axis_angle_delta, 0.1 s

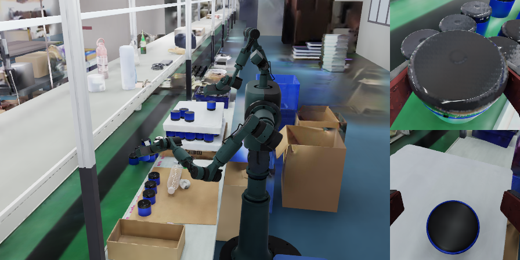R 297 -468 296, 36 -76 -54, -90 -43 0, 76. L 628 -18 63, 55 -66 -51, -77 -64 0, 59. Camera 86 1829 897, 13 -93 -34, -99 -14 0

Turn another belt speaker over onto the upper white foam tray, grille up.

right position: 0.0 0.0 0.0; gripper: 7.6
left position: 0.1 0.0 1.4; rotation: -0.73 -0.42 0.53 0.3; gripper: 4.4
